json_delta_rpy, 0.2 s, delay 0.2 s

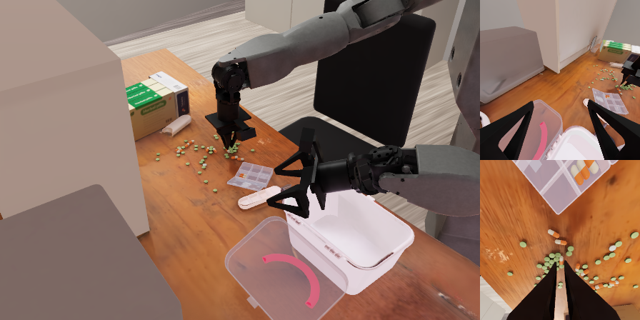R 631 -49 26, 0 -1 -100, 71 71 0, 12. L 448 257 175, 93 3 -37, 2 -100 -1, 90. Camera 349 942 778, 19 -76 -62, -97 -24 0

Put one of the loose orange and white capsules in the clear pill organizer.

{"right": {"position": {"x": 0.0, "y": 0.2, "z": 0.4}, "grip": 0.13}, "left": {"grip": 0.99}}
